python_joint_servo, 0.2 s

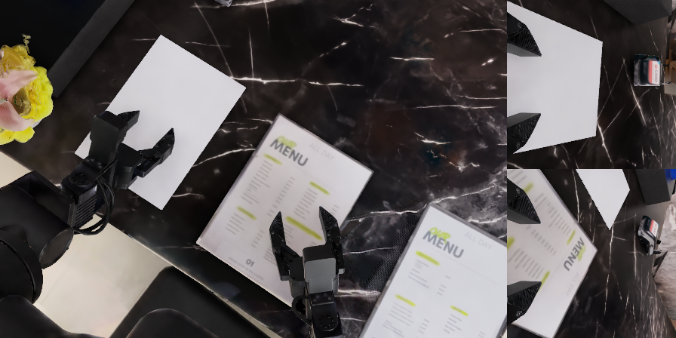R joints 7 -25 41 -106 -9 22 2, 350 40 60, 60 59 -54, 71 -71 0, 69. L joints 39 18 9 -116 26 21 10, 319 362 45, 76 12 -64, 16 -99 0, 69. Camera 173 10 1172, 17 13 -98, 61 -79 0
right.servo_j([0.114, -0.430, 0.724, -1.847, -0.157, 0.383, 0.027])
right.gripper.move(0.069)
left.servo_j([0.682, 0.315, 0.159, -2.020, 0.458, 0.358, 0.170])
left.gripper.move(0.069)

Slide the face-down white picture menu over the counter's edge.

right.gripper.move(0.070)
left.servo_j([0.682, 0.315, 0.162, -1.987, 0.461, 0.331, 0.167])
left.gripper.move(0.070)
